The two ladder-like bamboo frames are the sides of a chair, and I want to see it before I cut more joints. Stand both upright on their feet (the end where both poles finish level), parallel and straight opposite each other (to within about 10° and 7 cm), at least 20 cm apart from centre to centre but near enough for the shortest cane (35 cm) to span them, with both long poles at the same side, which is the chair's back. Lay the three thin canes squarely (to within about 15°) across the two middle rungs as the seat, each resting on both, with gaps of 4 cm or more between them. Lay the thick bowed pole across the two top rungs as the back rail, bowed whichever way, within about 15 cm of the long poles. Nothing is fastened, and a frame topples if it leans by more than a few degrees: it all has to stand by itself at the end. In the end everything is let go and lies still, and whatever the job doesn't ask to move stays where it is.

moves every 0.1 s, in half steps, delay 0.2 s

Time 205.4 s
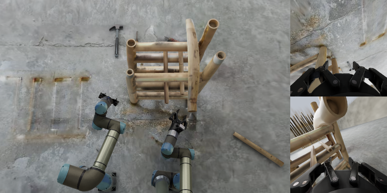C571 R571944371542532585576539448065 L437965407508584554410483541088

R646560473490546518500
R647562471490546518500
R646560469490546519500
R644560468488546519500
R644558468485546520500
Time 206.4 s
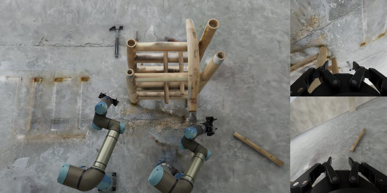C571 R638971357574560530507538408065 L437965407508584554410483541088

R644562474478542517500
R643562476479542515500
R642562473477542514500
R640562473477544514500
R631568467476540511500
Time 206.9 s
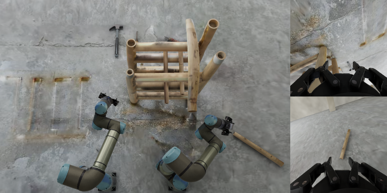C571 R671985351570571493471520406065 L437965407508584554410483541088

R623574465477536508500
R605586462480526500500
R593594459483518495500
R568594462487508490500
R553584466489504489500
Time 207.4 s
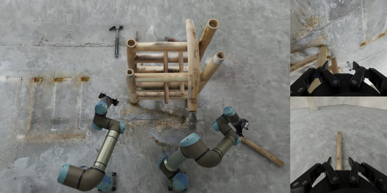C571 R699999343560571462445502417065 L437965407508584554410483541088

R532560477493500491500
R520542483493500495500
R508518492
R502510496
hold
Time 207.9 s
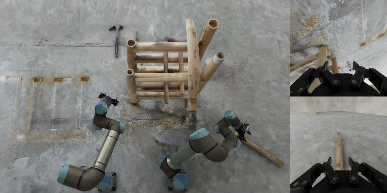C571 R709999338564564456443500418065 L437965407508584554410483541088

hold
R507510494499500497500
R514518488
R532542475495500491500
R547558466492502488500
R559572458489502485500
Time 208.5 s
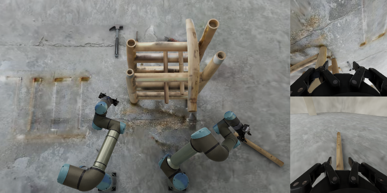C571 R711999336565562456443500418065 L437965407508584554410483541088

R564570456489500485500
R554558460489500489500
R544546469491500492500
R526526480495500496500
R516518487
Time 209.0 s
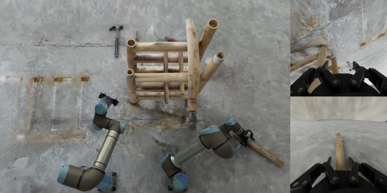C571 R724999327571551451443500418065 L437965407508584554410483541088

R507506494
R503504497
R500502500
hold
hold
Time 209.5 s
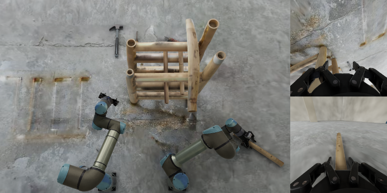C571 R727999325571549450443500418065 L437965407508584554410483541088

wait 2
R500500500501500498460
R500500500499500497460
R500500500498500499460
R500500500499500502460
R500498500500500500463
R500498500501500498463
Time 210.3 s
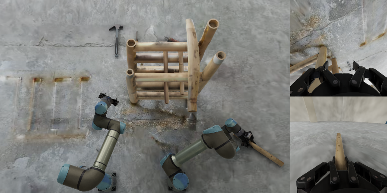C571 R727999325572549450443500418038 L437965407508584554410483541088

R500498500501500498463
hold
R500492500
R501482498
R498456499499500497490
R498438499497500497490
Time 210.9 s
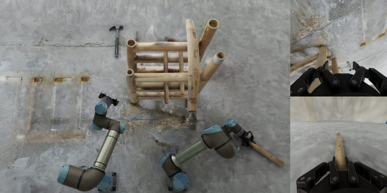C571 R727999325572549450443500418038 L437965407508584554410483541088

R477424503495498496490
R456426505497496497490
R417438510496490498490
R393452511497488501490
R367466515497484501490
